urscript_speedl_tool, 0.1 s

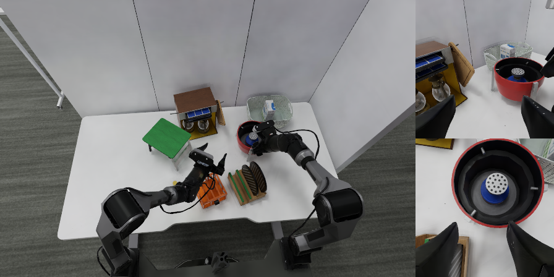R 218 882 492, -22 86 45, 90 0 43, 56. L 32 857 448, 48 25 84, 86 6 -51, 77. Camera 1035, 0 86 51, 100 0 0

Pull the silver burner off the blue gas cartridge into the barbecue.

speedl(in_tool([0.031, 0.038, 0.048, 0.00, 0.00, 0.00]), a=5) # right
rq_move(111) # right
speedl(in_tool([0.000, 0.000, 0.000, 0.00, 0.00, 0.00]), a=5) # left
rq_move(57) # left
